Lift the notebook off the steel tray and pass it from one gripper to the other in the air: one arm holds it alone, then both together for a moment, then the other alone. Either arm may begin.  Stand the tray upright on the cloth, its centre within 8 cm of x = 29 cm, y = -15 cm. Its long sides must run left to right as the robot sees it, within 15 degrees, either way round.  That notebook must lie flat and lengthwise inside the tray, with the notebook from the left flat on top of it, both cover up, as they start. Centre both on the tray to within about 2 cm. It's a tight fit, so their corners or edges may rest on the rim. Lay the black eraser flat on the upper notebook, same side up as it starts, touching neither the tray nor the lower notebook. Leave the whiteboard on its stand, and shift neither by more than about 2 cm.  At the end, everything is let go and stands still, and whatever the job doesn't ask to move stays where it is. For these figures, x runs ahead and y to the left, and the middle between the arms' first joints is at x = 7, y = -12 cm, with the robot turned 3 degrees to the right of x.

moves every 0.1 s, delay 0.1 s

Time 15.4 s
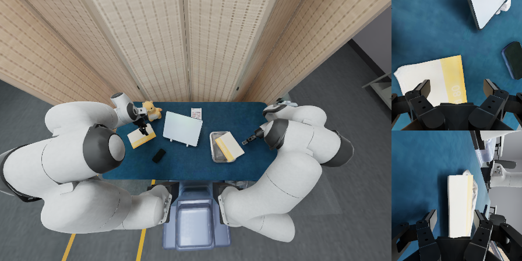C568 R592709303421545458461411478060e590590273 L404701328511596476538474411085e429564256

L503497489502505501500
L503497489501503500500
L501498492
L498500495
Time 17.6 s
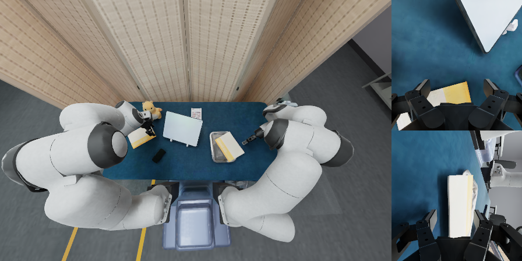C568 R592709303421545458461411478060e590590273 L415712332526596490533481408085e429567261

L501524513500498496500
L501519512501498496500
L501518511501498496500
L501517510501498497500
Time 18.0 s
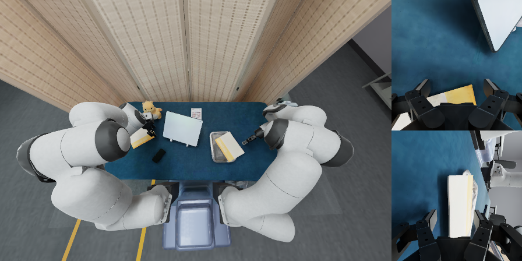C568 R592709303421545458461411478060e590590273 L415717333527596490533481408085e428571265

L499517508500498497500
L497516507500498497500
L494514505500498497500
L491512504501497497500
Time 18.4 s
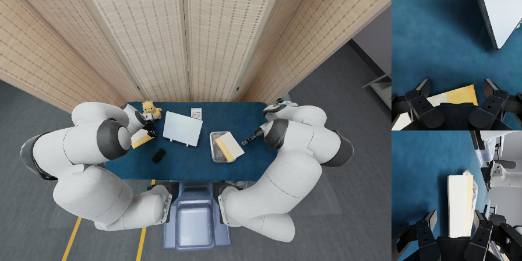C568 R592709303421545458461411478060e590590273 L414719332526596489533481408085e428572266

L489510503500497497500
L489509501500497497500
L489508499499497497500
L489508498498497497500
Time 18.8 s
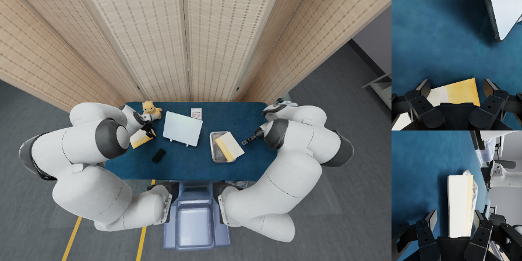C568 R592709303421545458461411478060e590590273 L411719331526596490534481408085e426572266

L489507497497497497500
L489507495496497497500
L488506494494497497500
L487506494492496497500
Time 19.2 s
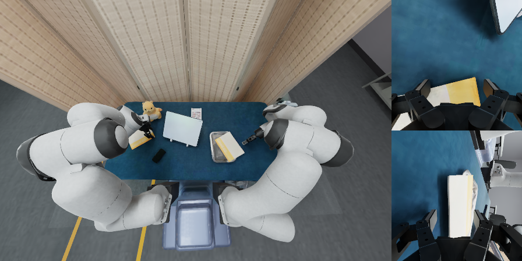C568 R592709303421545458461411478060e590590273 L408719330527596489536480409085e425572266

L486505495490496497500
L486505497489495498500
L486505499489495498500
L486506499489495498500
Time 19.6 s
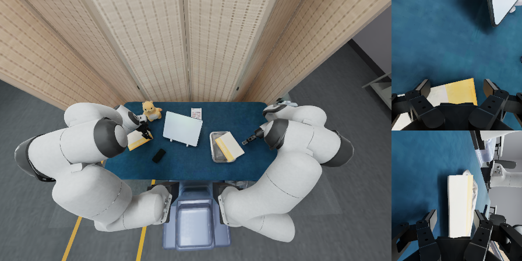C568 R592709303421545458461411478060e590590273 L405718327529594484537473411085e425572266

L485507498488495499500
L483508497487494499500
L482509496486494499500
L483509497486494499500
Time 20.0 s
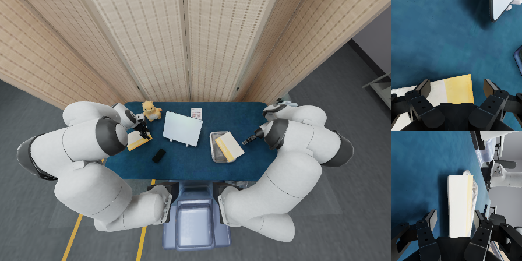C568 R592709303421545458461411478060e590590273 L402717325530592476539465415085e424573267

L482509497486494499500
L482509496486493498500
L480509495485493498500
L479509494485493498500
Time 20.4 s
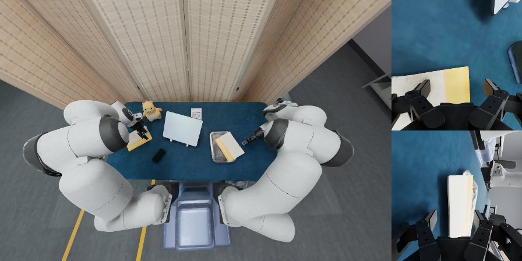C568 R592709303421545458461411478060e590590273 L398716323532589468543456421085e422576270

L478509494484492498500
L478509494484492498500
L476510492485492499500
L475511491486493499500
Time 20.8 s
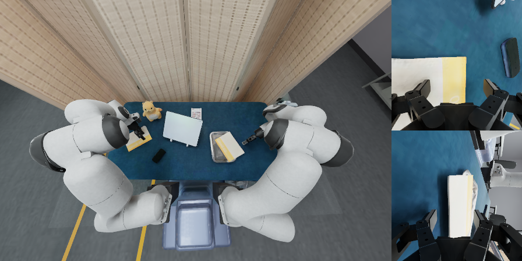C568 R592709303421545458461411478060e590590273 L393714321536584459546446430085e420580273

L477512491489494499500
L479512491491495499500
L485512495494496499500
L491512497495497499500
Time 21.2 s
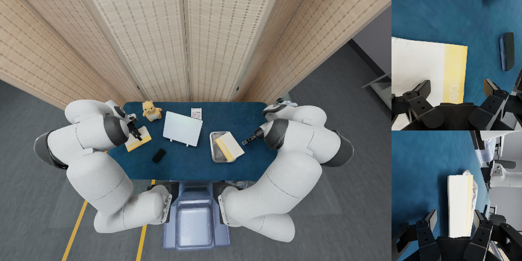C568 R592709303421545458461411478060e590590273 L387714318538581455549441436085e417583275

L495511500496498499500
L497510501496498499500
L497510501496498499500
L497510501496498499500
L497510501496498499500
L497510501496498499500
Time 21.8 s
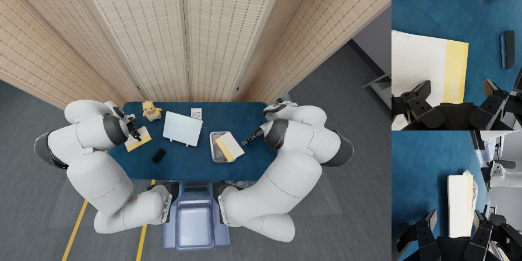C568 R592709303421545458461411478060e590590273 L386715317538580454549440437085e416584275

L497510501497499500500
L498509501
L499506502
L500501503
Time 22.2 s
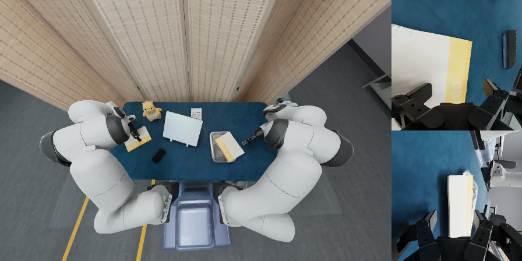C568 R592709303421545458461411478060e590590273 L386717317539579452550438439085e415586277

L501498503
L501497504
L501497504
L501490504
L502483504
L504472505501499499500
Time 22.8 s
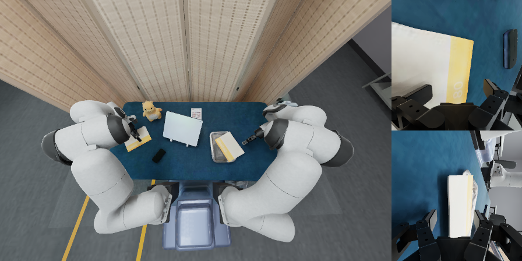C568 R592709303421545458461411478060e590590273 L385718317539578451550438440085e415587277

L506462506502499499500
L513462511505500495500
L520465515508501492500
L529473519511502488500
